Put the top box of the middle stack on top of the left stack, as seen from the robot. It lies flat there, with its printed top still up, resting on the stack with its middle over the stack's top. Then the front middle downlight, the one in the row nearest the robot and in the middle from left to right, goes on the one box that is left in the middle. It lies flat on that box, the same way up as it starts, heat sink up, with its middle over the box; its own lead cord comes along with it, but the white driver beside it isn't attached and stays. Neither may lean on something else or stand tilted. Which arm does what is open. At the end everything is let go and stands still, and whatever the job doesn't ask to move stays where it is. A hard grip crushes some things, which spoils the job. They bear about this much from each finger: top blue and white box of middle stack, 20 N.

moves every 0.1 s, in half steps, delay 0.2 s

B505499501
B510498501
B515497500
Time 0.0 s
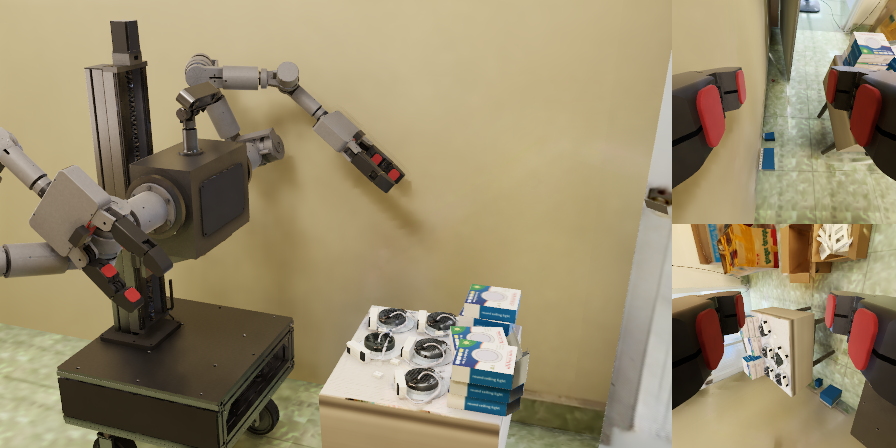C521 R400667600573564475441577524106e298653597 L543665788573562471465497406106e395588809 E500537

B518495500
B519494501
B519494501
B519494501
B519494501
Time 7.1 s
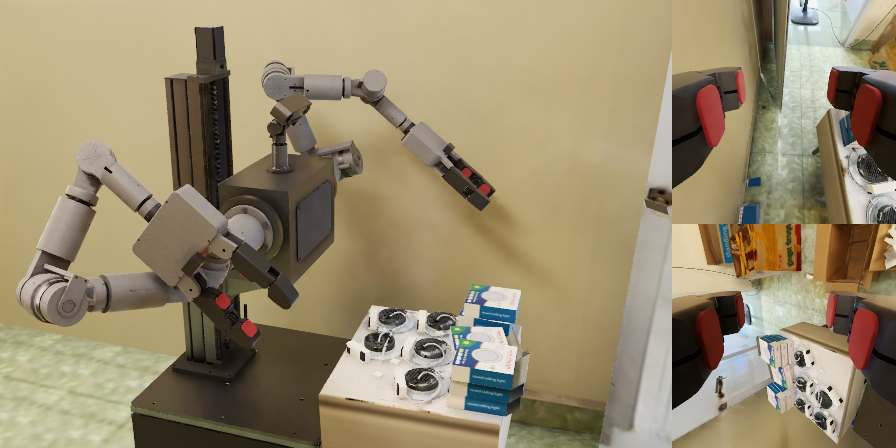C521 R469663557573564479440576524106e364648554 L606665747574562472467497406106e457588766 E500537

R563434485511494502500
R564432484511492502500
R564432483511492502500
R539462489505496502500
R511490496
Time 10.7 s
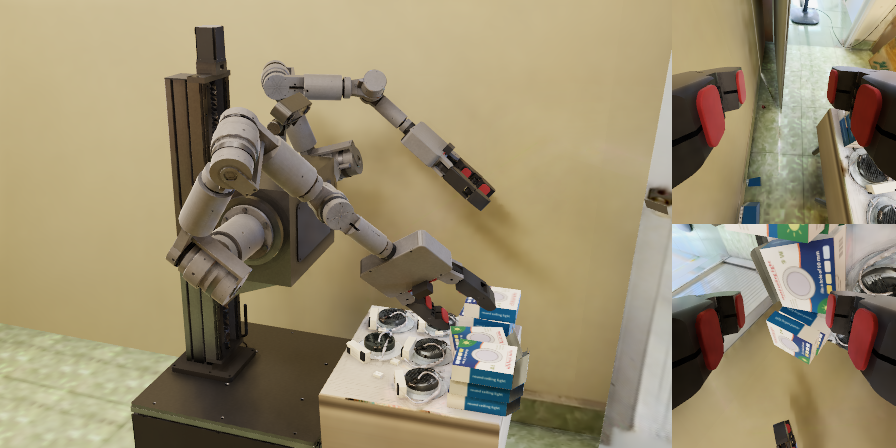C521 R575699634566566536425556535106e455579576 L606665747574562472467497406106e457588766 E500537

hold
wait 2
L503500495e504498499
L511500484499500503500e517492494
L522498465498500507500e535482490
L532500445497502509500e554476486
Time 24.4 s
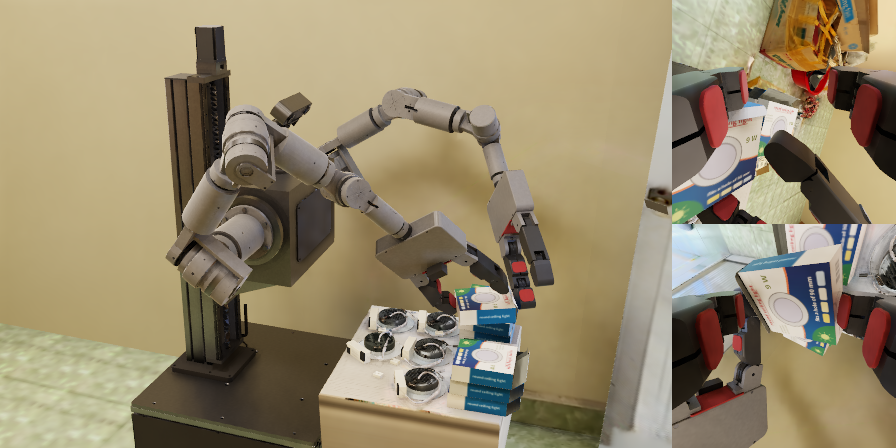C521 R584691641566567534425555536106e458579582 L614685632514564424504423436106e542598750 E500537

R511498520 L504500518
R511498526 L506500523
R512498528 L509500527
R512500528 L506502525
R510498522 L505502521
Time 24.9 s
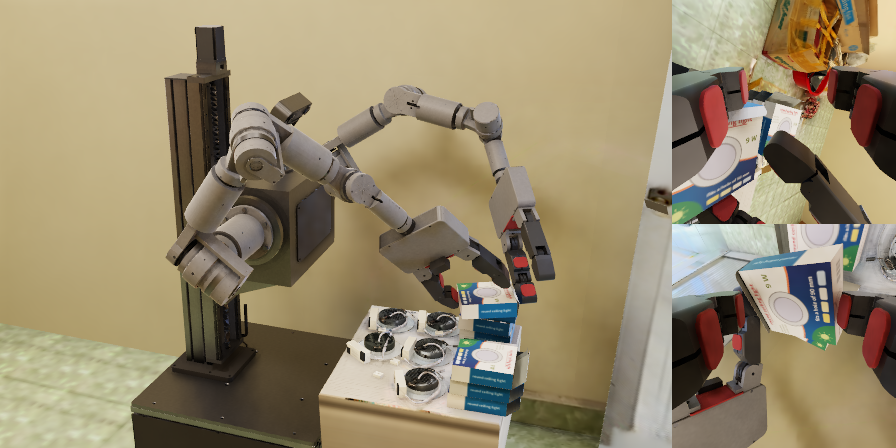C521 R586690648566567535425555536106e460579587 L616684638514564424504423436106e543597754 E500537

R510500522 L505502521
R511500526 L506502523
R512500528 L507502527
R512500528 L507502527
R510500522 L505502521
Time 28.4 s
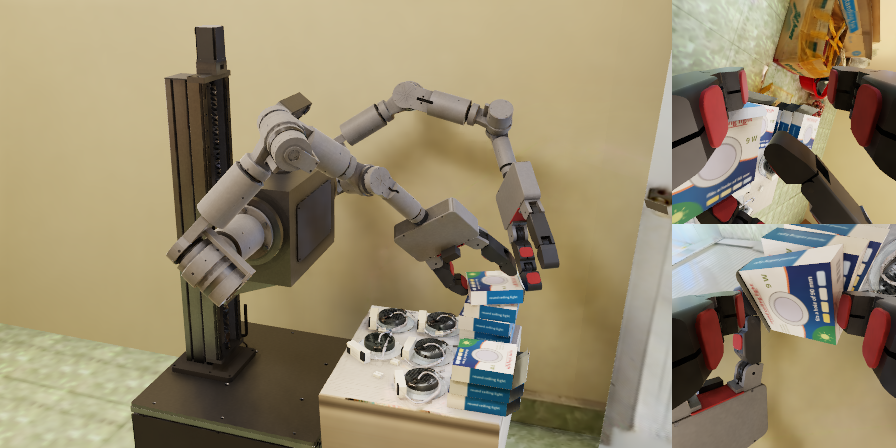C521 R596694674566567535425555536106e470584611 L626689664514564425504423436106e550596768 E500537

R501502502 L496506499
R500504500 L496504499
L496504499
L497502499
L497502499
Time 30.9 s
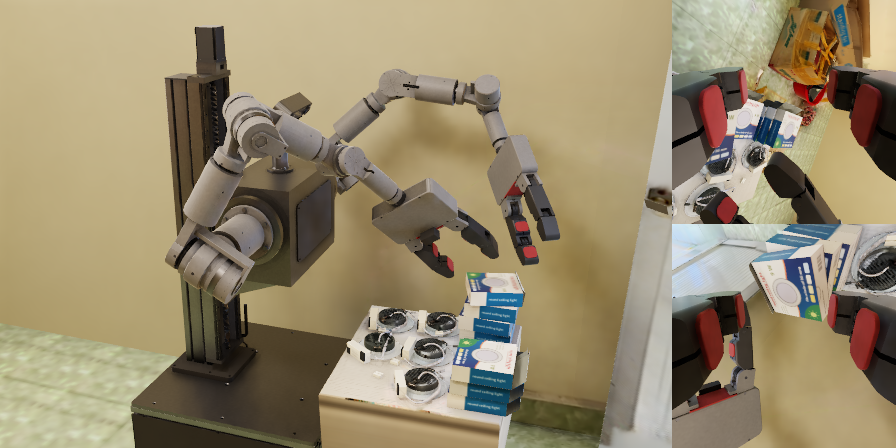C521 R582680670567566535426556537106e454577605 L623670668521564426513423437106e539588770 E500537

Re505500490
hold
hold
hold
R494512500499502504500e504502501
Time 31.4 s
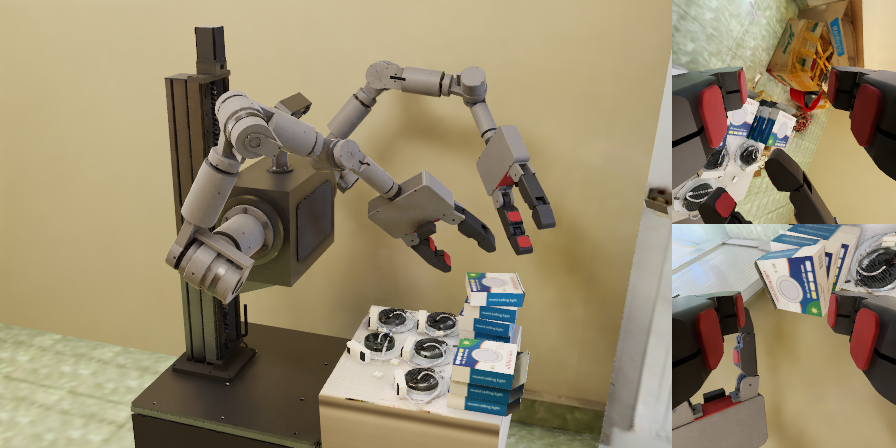C521 R581677669567566534426556537106e452575602 L621665669525563427516423438106e531583772 E500537

R478542497496502514500e515504501
R451580493494504525500e530508501
R423610490493506536500e540512499
R399624488489506544500e548516499
R378624482486506547500e552520499
R364614478487506549500e552522499
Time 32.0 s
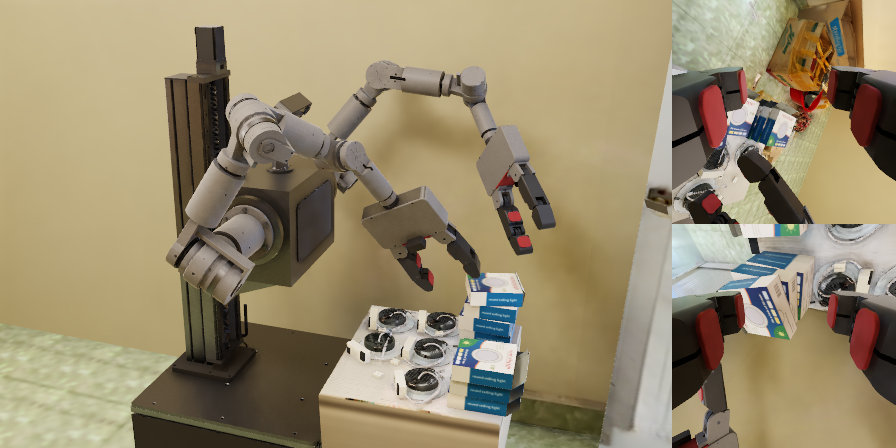C521 R569694667553580529417542537106e458577602 L621665669525563427516423438106e531583772 E500537

R359598476486504547500e551524500
R361576477486504545500e549524500
R376556476488502538500e542522500
R407534481491502528500e530518501
R443518488493500517500e520512502
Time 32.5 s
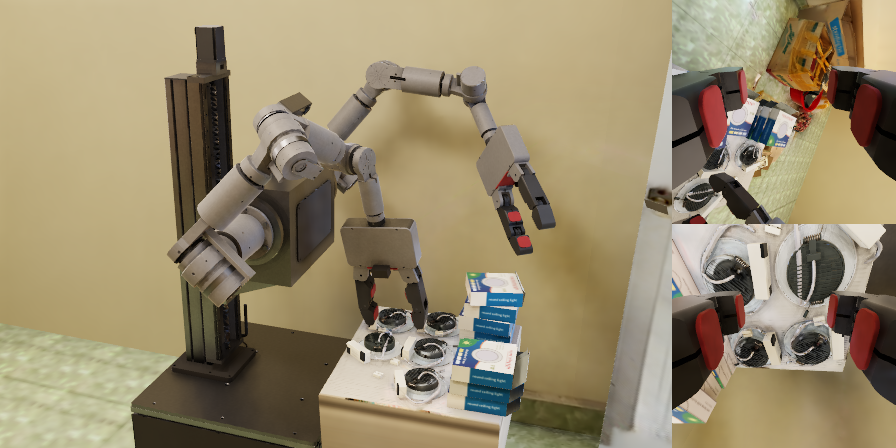C521 R534720662516597517408509538106e470582602 L621666669525563427516423438106e531583772 E500537

R479506494496500506500e509506501
R497502497
hold
hold
hold
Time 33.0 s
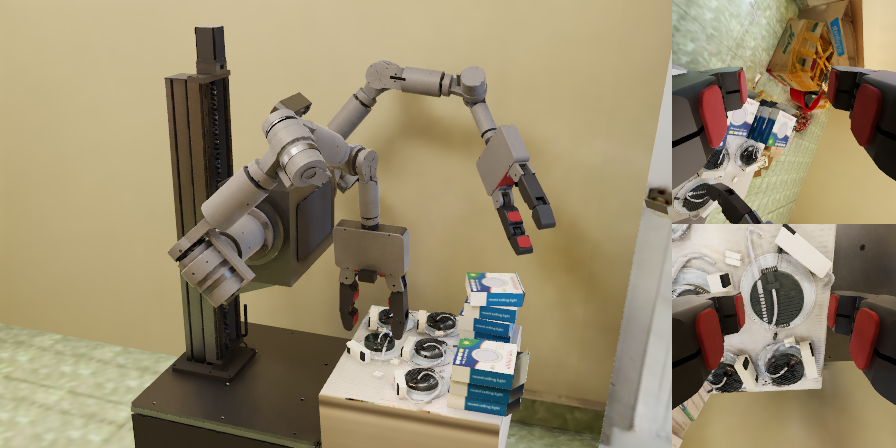C521 R524723660506599513407501538106e474585602 L621666669525563427516423438106e531583772 E500537

R501502502
hold
R499504503
R499504503
R498506501
R498506501
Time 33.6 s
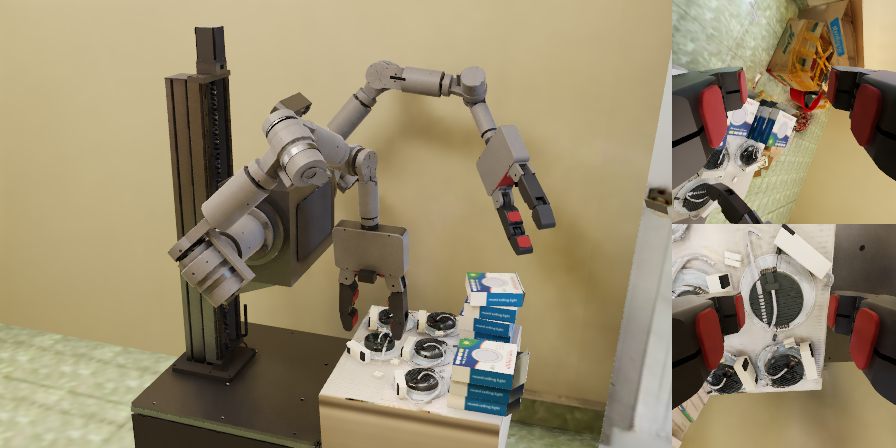C521 R524724660506599512408501538106e474585602 L621666669525563427516423438106e531583772 E500537

R499504503
R499504503
R499504503
R501504502e506504492
R500506500e506504492
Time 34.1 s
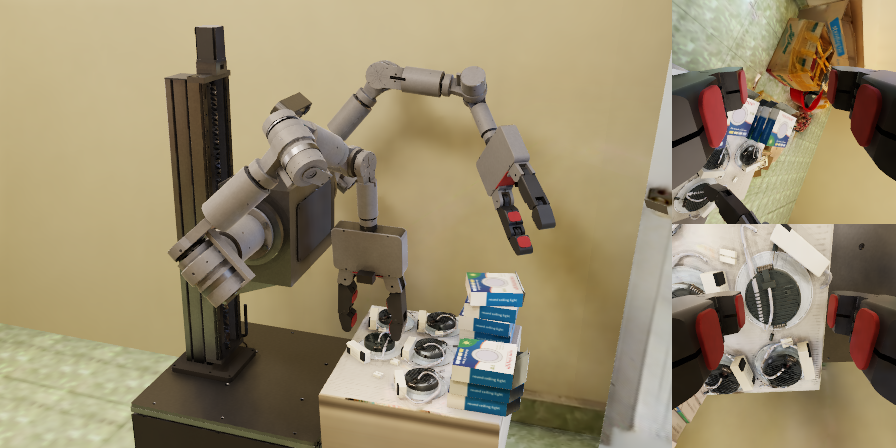C521 R523724661506599513407501538106e475585603 L621666669525563427516423438106e531583772 E500537

R500506500
R501504502503500501500
R499504503
R498504501
R500506500
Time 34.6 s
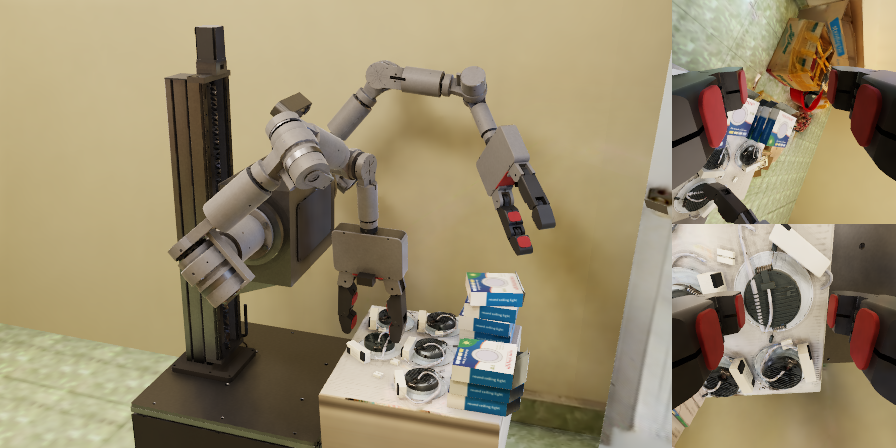C521 R523726661505599513408500538106e476586602 L621666669525563427516423438106e531583772 E500537

R501506502
R501504502
R500504500
R499506498
R500506500
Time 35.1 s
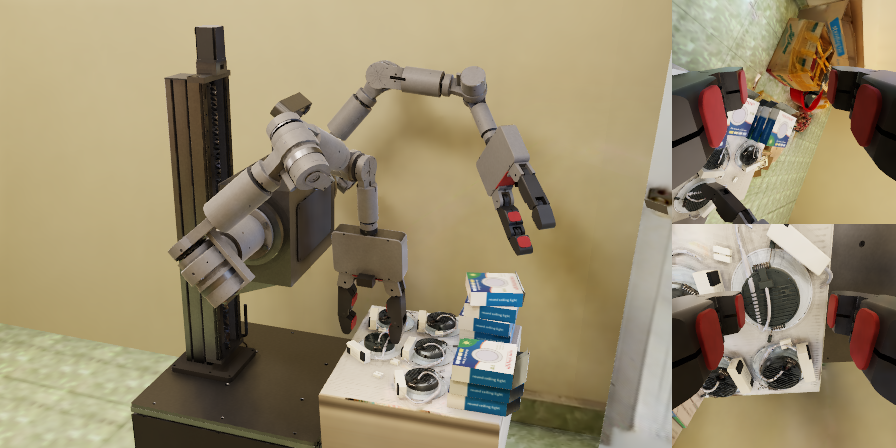C521 R523727662505599514408500538106e476586602 L621666669525563427516423438106e531583772 E500537

R500504500
R500504500
R502506499
R502506499
R500506500
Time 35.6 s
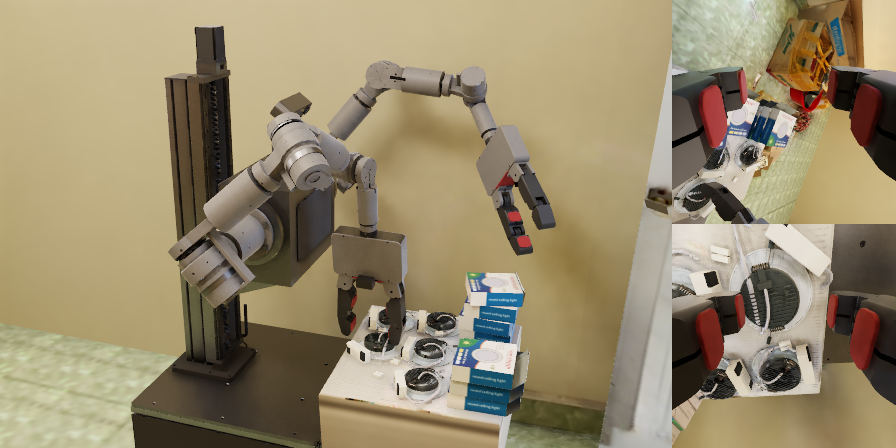C521 R523728662505599514407500538106e477586602 L621666669525563427516423438106e531583772 E500537

R500504500
hold
hold
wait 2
R496502501500500500495
R494502502500500500495
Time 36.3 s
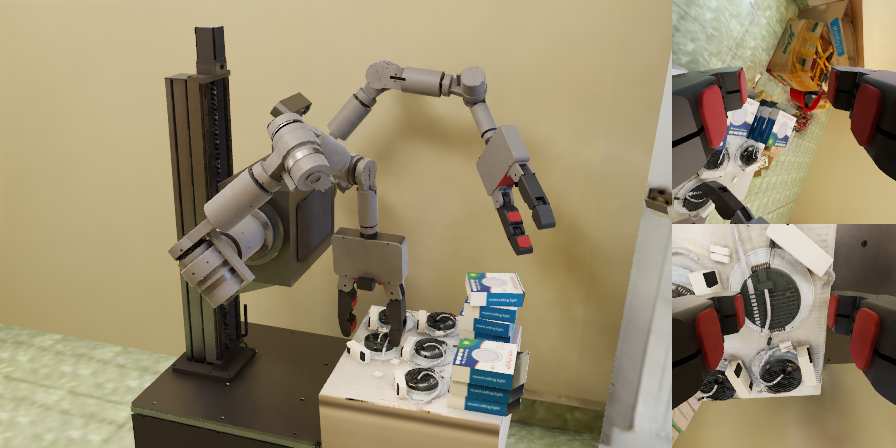C521 R523729662505599514407500538106e477586602 L621666669525563427516423438106e531583772 E500537

R492500501
R492500503500500500495
R502504499
R513508496
R511512494500500500495
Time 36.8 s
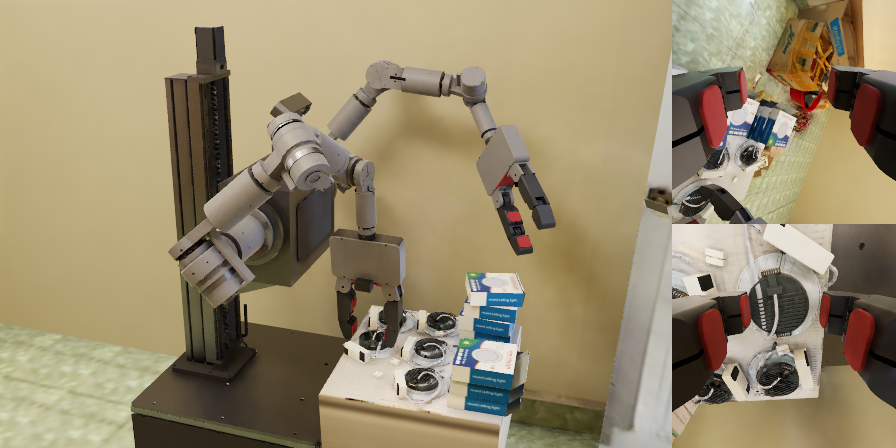C521 R522730662505599513407500538098e477586602 L621666669525563427516423438106e531583772 E500537

R507512496500500500505
R504512499
R502510499
R500508500500500500508
R501506502
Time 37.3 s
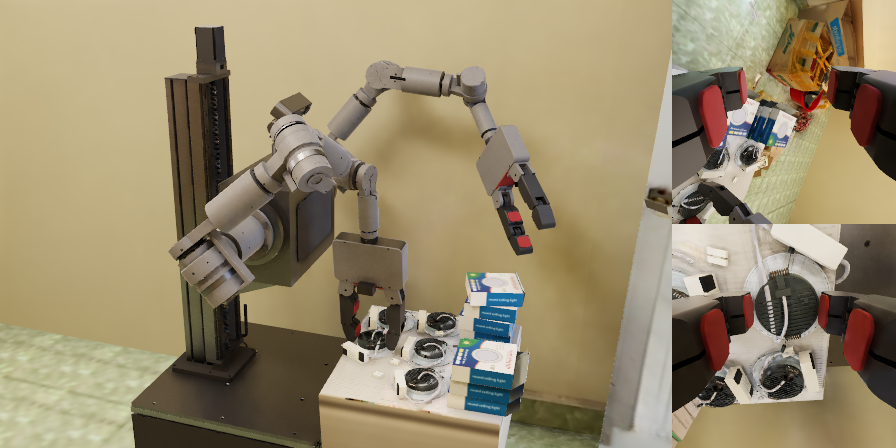C521 R523732661505599514408500538090e478587603 L621666669525563427516423438106e531583772 E500537

R500504500500500500495
R500504500
R497504499500500500495
R503500497500500500495
R503498497500500500495e509506490
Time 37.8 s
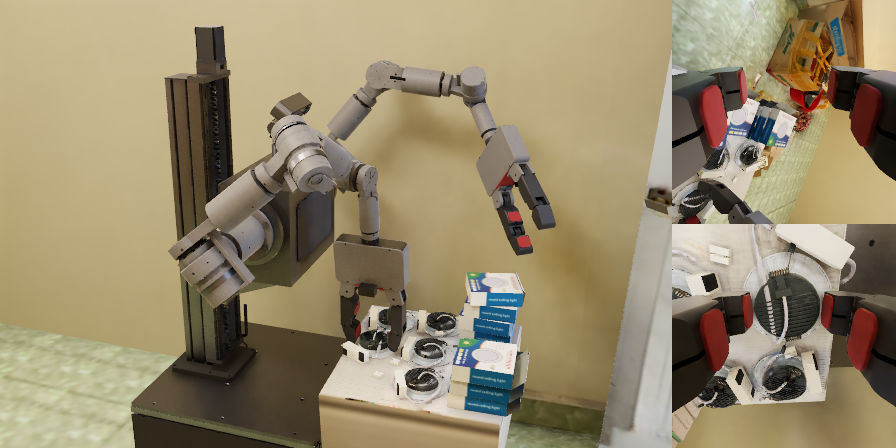C521 R524733661506599513408500538085e479588603 L621666669525563427516423438106e531583772 E500537

R500500500500500500495e509506490
R502500499500500500495
R500500500500500500495
R500500500500500500495
R500500500500500500495
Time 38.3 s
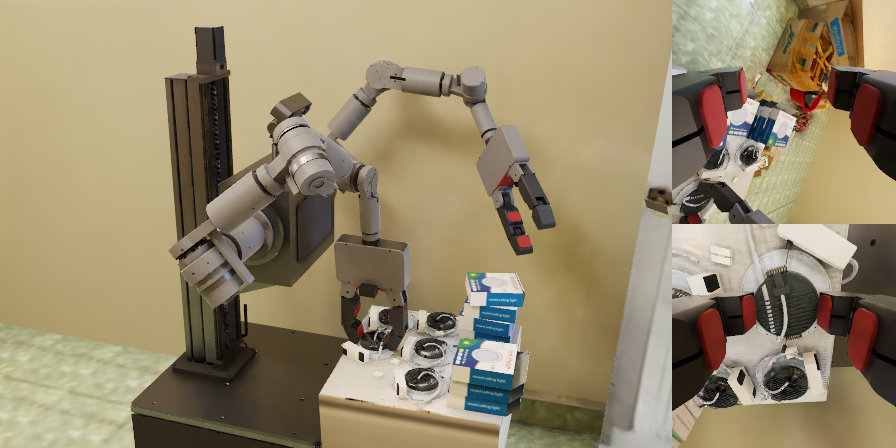C521 R525733661506599514408500539065e480588602 L621666669525563427516423438106e531583772 E500537

R500494500500500500495
R501488502500500500495
R501476502500500500495
R501466504500500500495
R503456501500500500495
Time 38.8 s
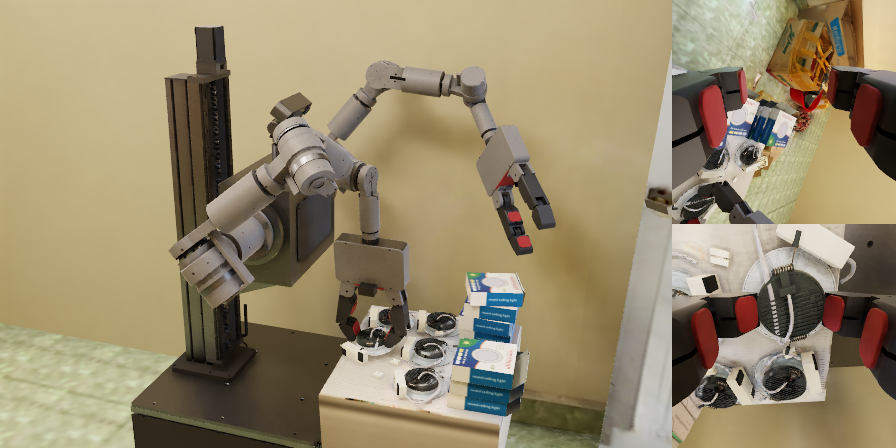C521 R524732661505599513408500539052e479588601 L621666669525563427516423438106e531583772 E500537

R502448499500498500495
R508450497500498500507
R511456496
R507476496e489494506
R501492497e491494510
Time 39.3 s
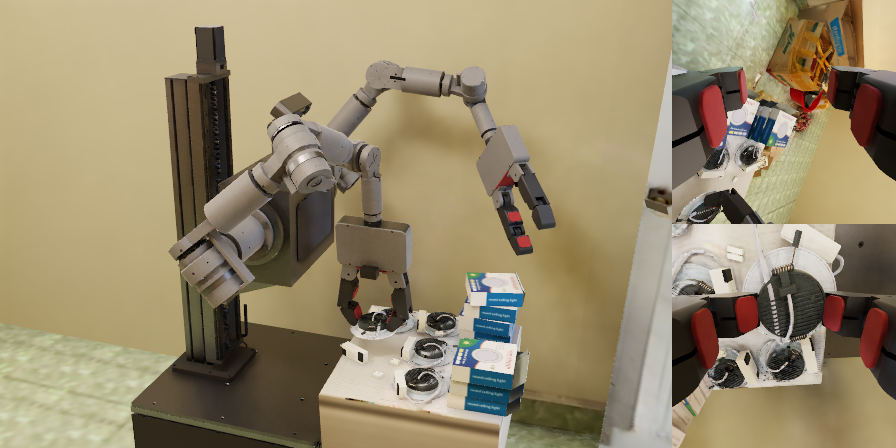C521 R525720661505599514408500538052e477586599 L621666669525563427516423438106e531583772 E500537

hold
hold
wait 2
R512500498500504500500
R523500494500508500500
R527500493500510500500
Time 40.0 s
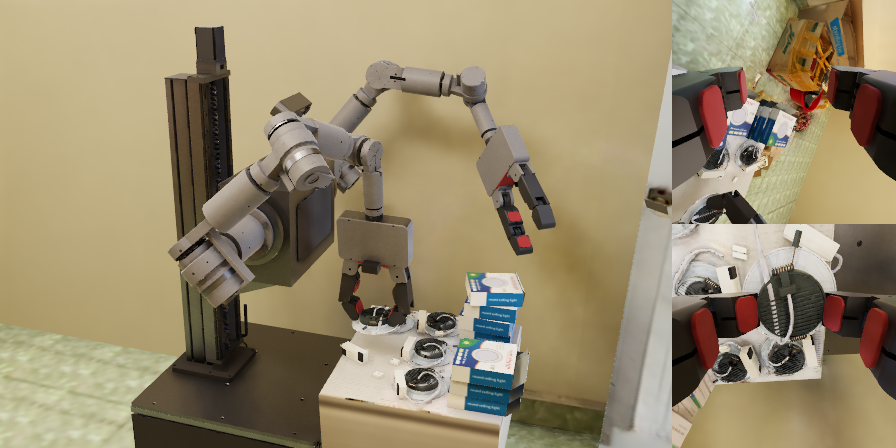C521 R526717661505599514408499538052e476585599 L621666669525563427516423438106e531583772 E500537

R523502492500508500500
R523502494500508500500
R525500494500508500500
R527500493500510500500
R527500493500510500500e504504507
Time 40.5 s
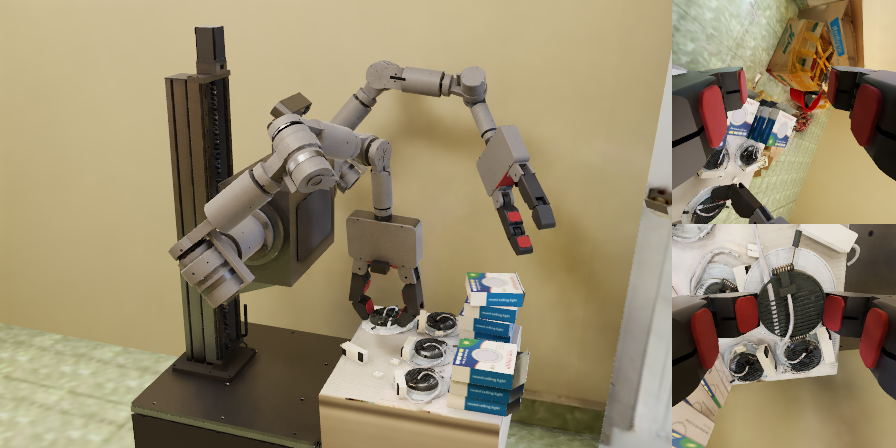C521 R533717660507599514411500545052e477587600 L621666669525563427516423438106e531583772 E500537

R527500493502510499500
R523500492501508497500
R521502495500508500500
R527500493500508500500
R527500493500508500500
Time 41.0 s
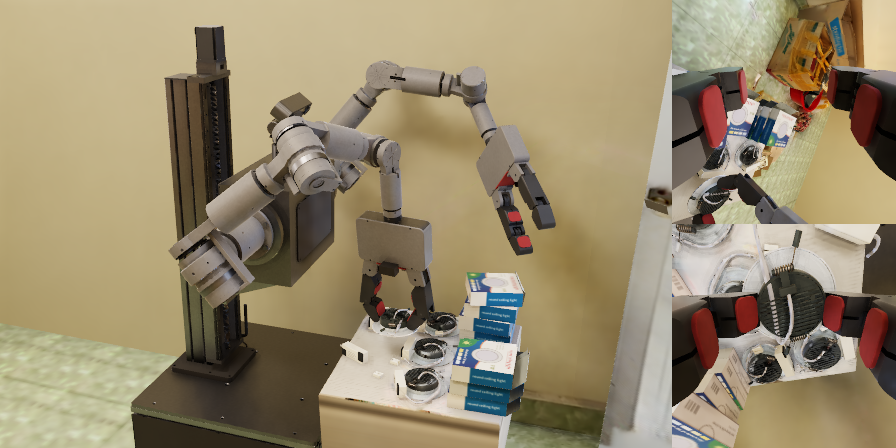C521 R539717657508599513414500551052e479588601 L621666669525563427516423438106e531583772 E500537

R527500493500510500500
R527500493500510500500
R527500493500510500500
R516502497
R515502495500506500500
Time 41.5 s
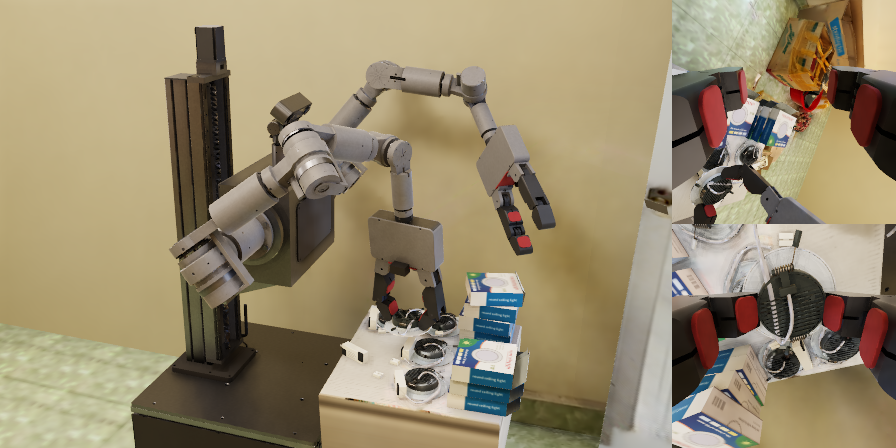C521 R547716656510599513419500558052e482591603 L621666669525563427516423438106e531583772 E500537

R523500492502508499500
R527500493502508499500
R527500493500508500500
R529500492500510500500
R527502493500510500500
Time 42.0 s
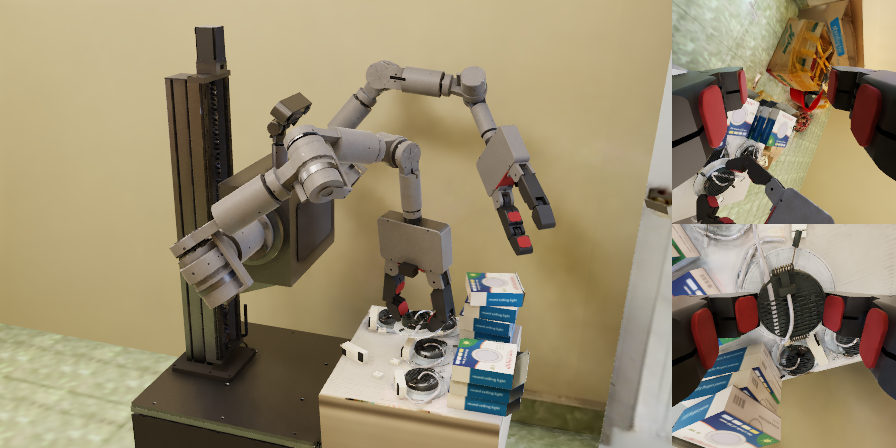C521 R553716655511598513422500563052e485593603 L621666669525563427516423438106e531583772 E500537

R516500497500506500500
R515500495500506500500
R523502492500508500500
R527502493500508500500
R527502493500508500500
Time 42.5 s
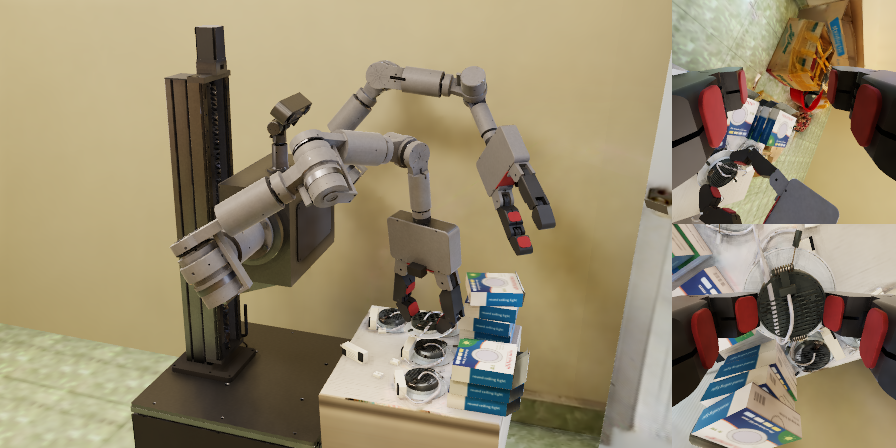C521 R558716653512598513427500568052e487595605 L621666669525563427516423438106e531583772 E500537

R527502491502508499500
R527500491502508499500
R516500497
R517502494500506500500
R523504492500506500500
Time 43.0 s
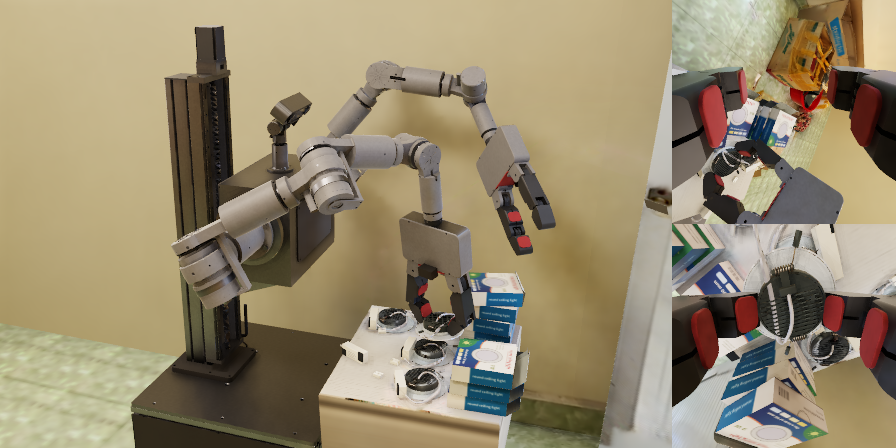C521 R566716651514598512431500573052e491599606 L621666669525563427516423438106e531583772 E500537

R527502491500506500500
R527502491500506500500
R527504491500506500500
R527504493500506500500
R515502495
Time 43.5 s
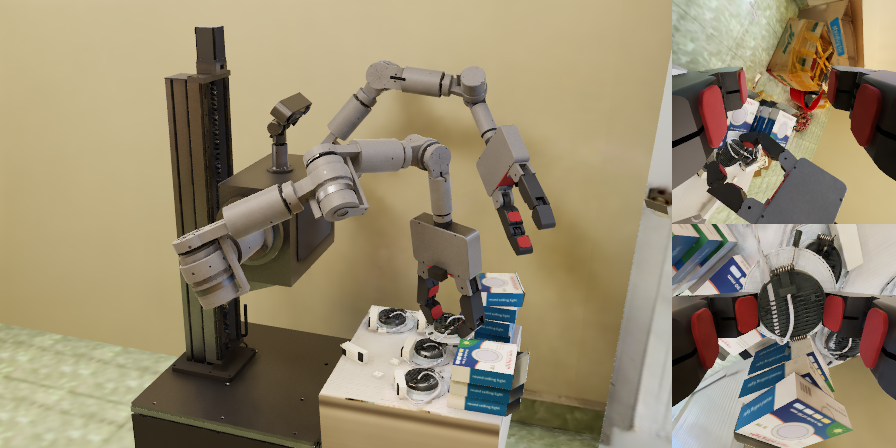C521 R572717649514598512436500577052e494603608 L621666669525563427516423438106e531583772 E500537

R513502496500504500500
R521504493
R527506491500504500500
R527506491500504500500
R524504490500504500500
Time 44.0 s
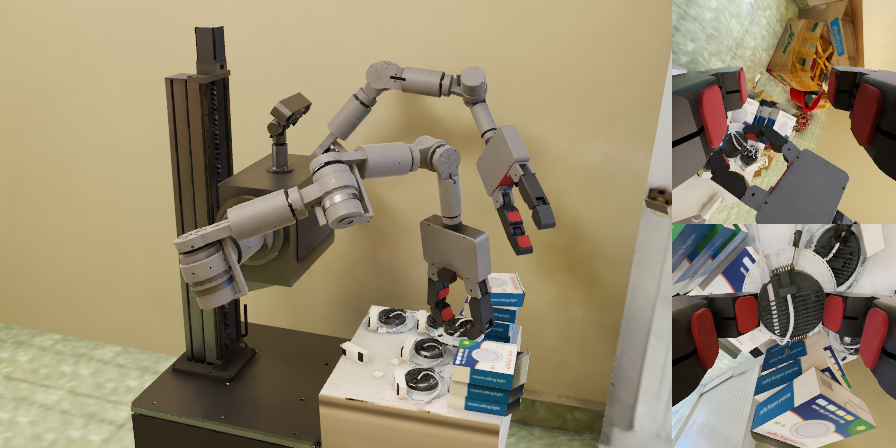C521 R578718647515598511439501579052e497608610 L621666669525563427516423438106e531583772 E500537

R525504492500506500500
R515504495
R515504495
R520502491499504503500
R522500490 L500496500
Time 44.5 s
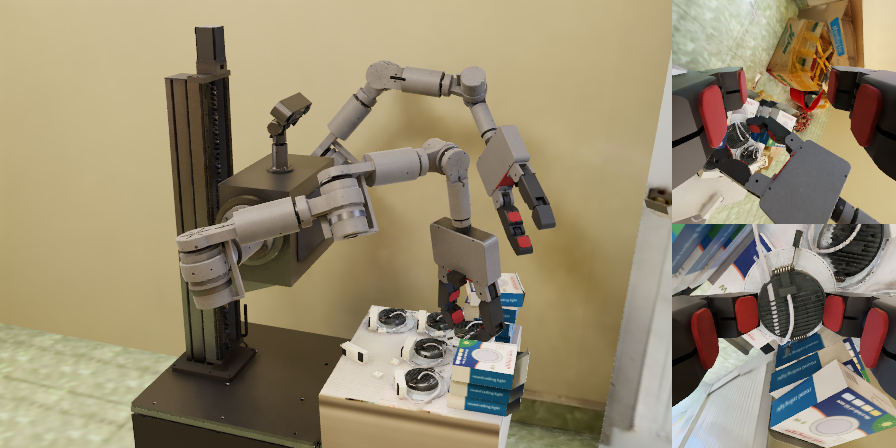C521 R583719644516598511441501581052e501613610 L621666669524564427515423438106e531582772 E500537

R523500492500504500500
R519500494 L500504500
R517502494e511484496 L500512500e515466501
R515498495499504503500 L498512501
R513498496 L501510502
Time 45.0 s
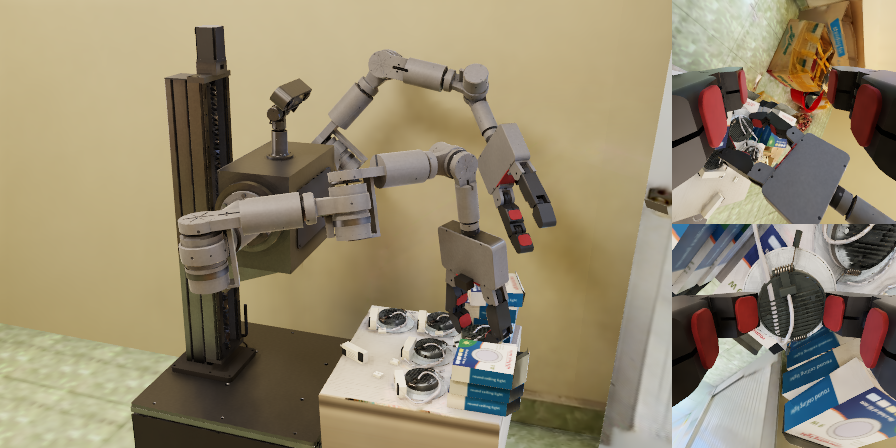C521 R587720642516598510443501582052e506612607 L622665670525564427515423438106e533574772 E500537

R511498496 L498512501
R511498496 L501514502
R510500499 L498518501
R506504500501502502500 L498518501
R506504498 L499520503
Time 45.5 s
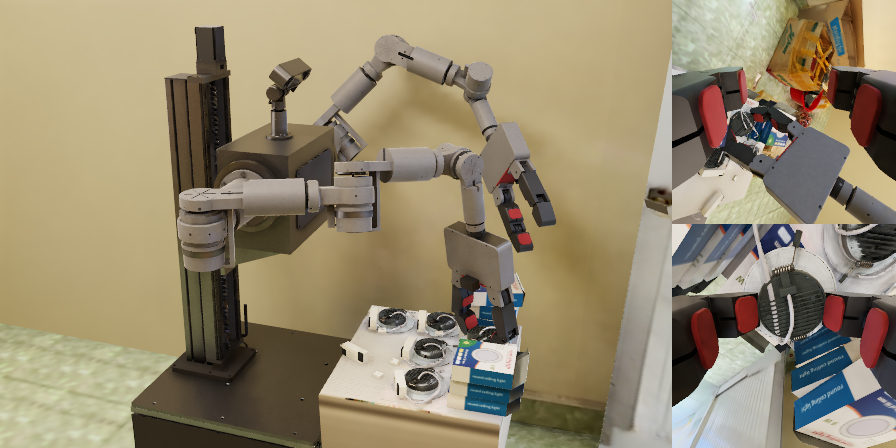C521 R591720641516598510445501583052e508608606 L622664670524564427515423438106e537564773 E500537

R504506499 L501522502
R504504499 L500518500
R504504499 L498512501e524474502
R504504501499502503500 L498508501e522472503
R504500499 L501502502e525466500
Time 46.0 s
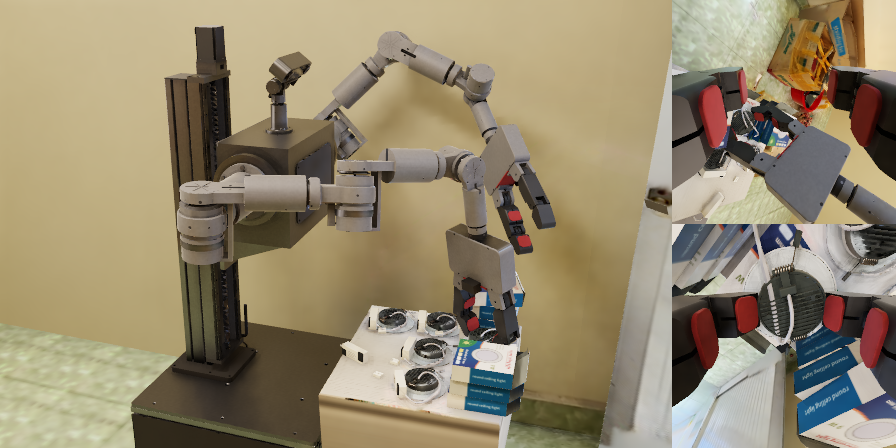C521 R591722641516598510445500584052e509607606 L621666670524564427515423438106e539561773 E500537

R504500499
R504500499 L500506500
R502500499 L498512501e502510499
R502502499e496512501 L498516501e494522500
R501508502 L500522500e499526503
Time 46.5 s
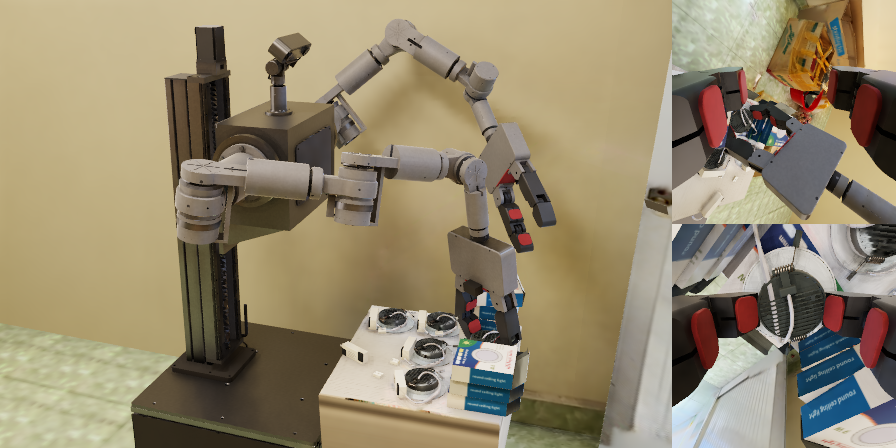C521 R592723640516598510446501584052e511604606 L622664670525564427516423438106e543554773 E500537

R501506502 L501516502e500518500
R502506499 L501508502e495512497
R502506499 Le493510498
R500506500 Le494510500
R500504500 Le494510500
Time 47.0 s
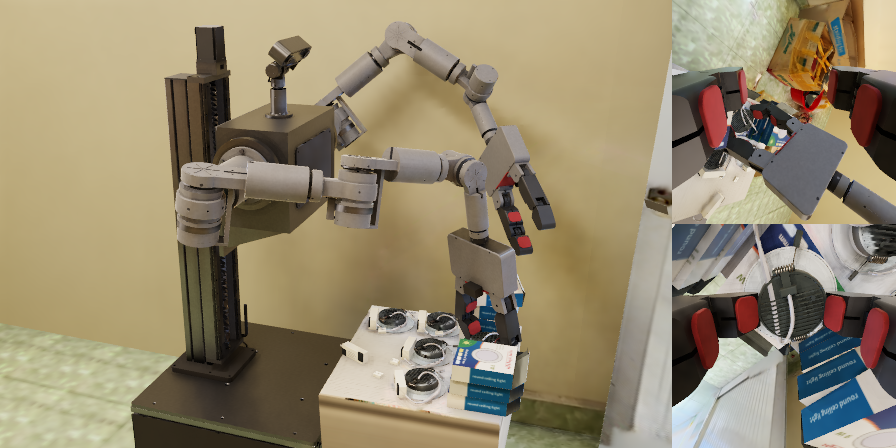C521 R593724640517598510446501584052e511605606 L621666670524564427516423438106e543556773 E500537

hold
hold
hold
hold
R500500500500500500540
R500500500500500500540
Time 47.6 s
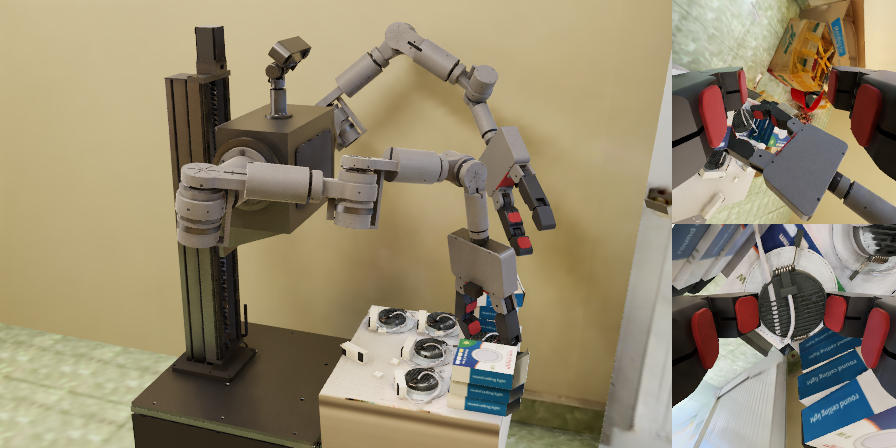C521 R593724640517598510446501584051e511605606 L622666670525564427516423438106e543556773 E500537

R500500500500500500540
R500500500500500500523
R500500500500500500510
Re496490508
Re496490508
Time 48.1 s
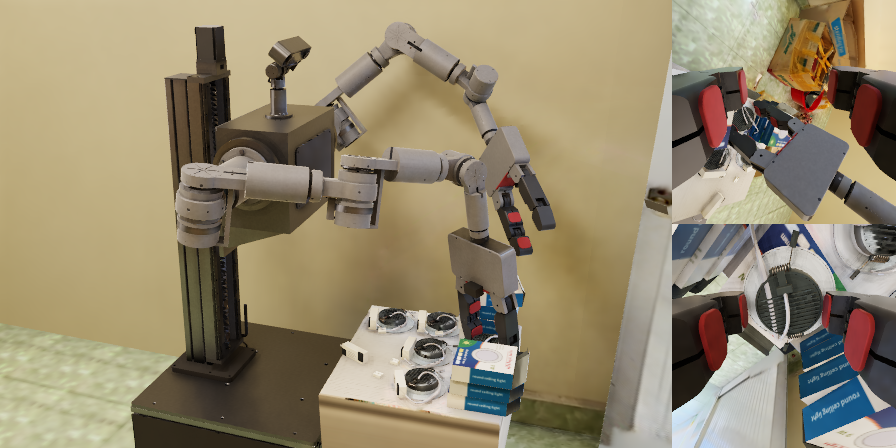C521 R593724640517598510446501584106e511605606 L622666670524564427516423438106e543556773 E500537

R500500500e497490510
R500498500e495488510
R500496500e495486510
R500484500
R501474497
R497458499
R493444498
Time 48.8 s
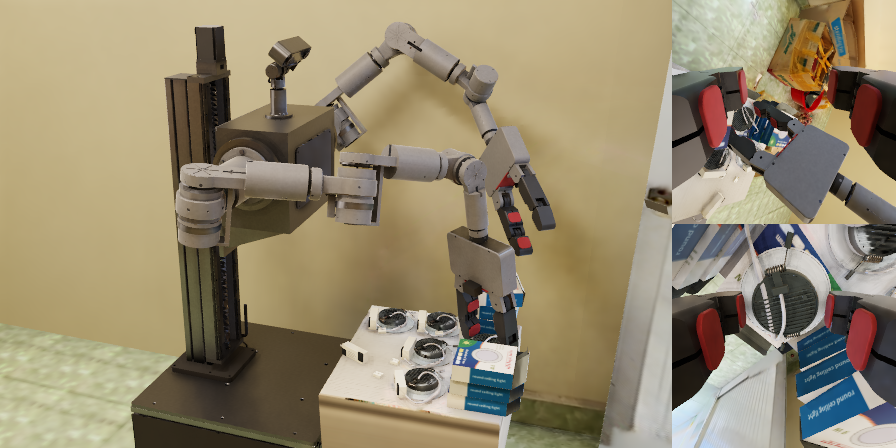C521 R592722641516598511446500584106e510603606 L621666670524564427516423438106e543556773 E500537

R482430502
R468422506e475424489
R450420502e465404478
R437422502
R440432497
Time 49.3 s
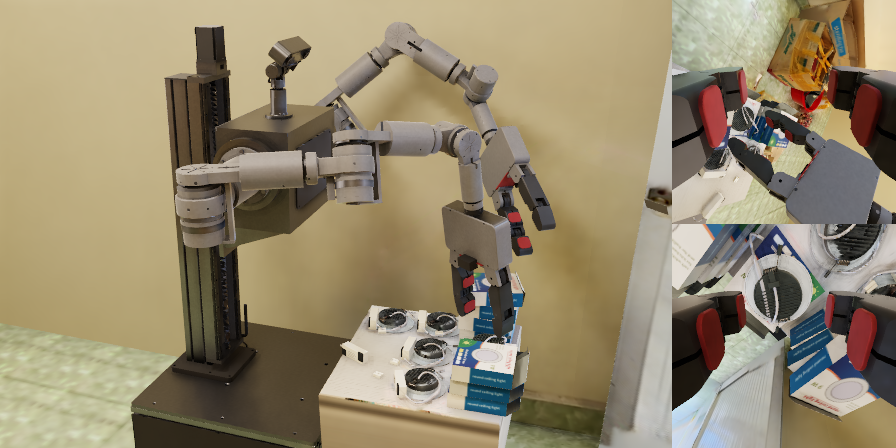C521 R587705642516598510446500584106e507590604 L621666670524564427516423438106e543556773 E500537

R447442493
R470470491
R492494494e487484506
R499504496e494494513
R497504497
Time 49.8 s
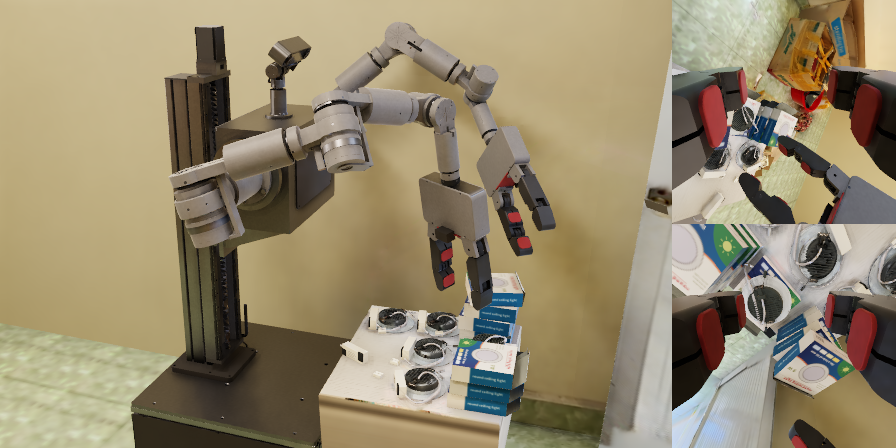C521 R575691642517598511446500584106e498573596 L621666670524564427516423438106e543556773 E500537

R499504496
R499504496
hold
hold
hold
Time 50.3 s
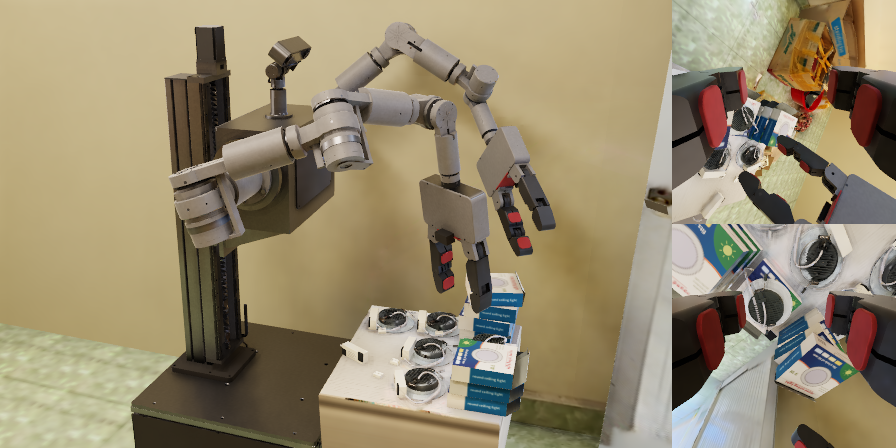C521 R575692642516598510446500584106e498573597 L621666670524564427516423438106e543556773 E500537

hold
hold
hold
hold
hold
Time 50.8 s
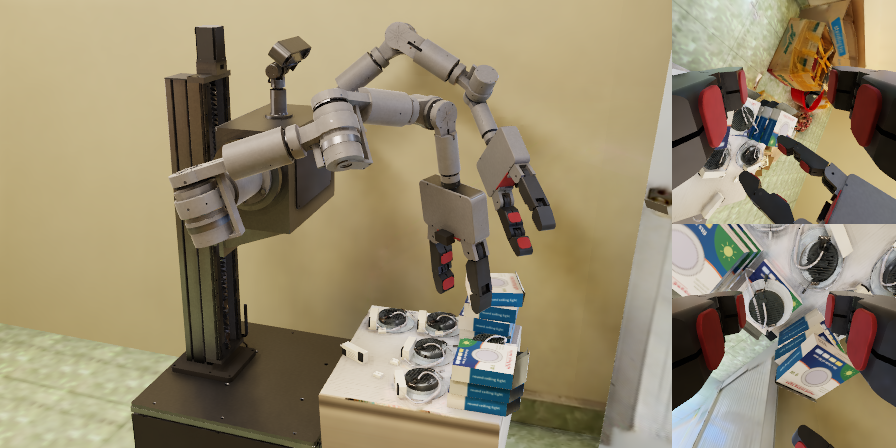C521 R574692642516598510446500584106e498573597 L621666670524564427516423438106e543556773 E500537

hold
hold
hold
hold
hold
